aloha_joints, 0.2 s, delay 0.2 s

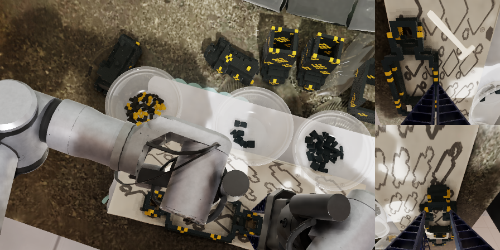R joints -37 -60 42 -128 -70 79 60, 250 -118 55, -2 26 -97, -100 -9 0, 45. L joints -74 31 -71 -108 69 88 -97, 278 -2 54, 1 1 -100, 100 9 1, 5. Camera 199 -1 964, 21 7 -98, 30 -95 0
[-1.296, 0.546, -1.231, -1.879, 1.204, 1.534, -1.699, 0.05, -0.641, -1.045, 0.735, -2.238, -1.215, 1.372, 1.040, 0.43]

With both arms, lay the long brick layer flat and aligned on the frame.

[-1.276, 0.539, -1.250, -1.877, 1.176, 1.519, -1.712, 0.00, -0.619, -1.040, 0.751, -2.228, -1.187, 1.349, 1.027, 0.32]
